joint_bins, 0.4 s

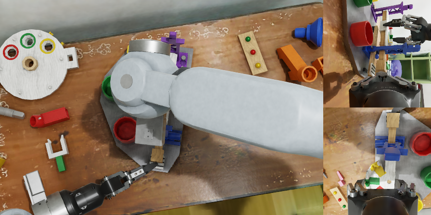R joints 29 79 -88 83 -11 8 -69, 526 -23 71, 23 -18 -96, 14 98 -15, 75. L joints 33 -25 55 -107 -130 4 21, 373 27 61, 45 -86 -25, 6 -25 97, 0. Camera 308 -7 864, 23 2 -97, 0 -100 -2

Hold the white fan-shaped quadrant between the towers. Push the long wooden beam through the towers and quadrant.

128 128 128 128 128 128 128 88 127 126 127 130 127 130 127 0
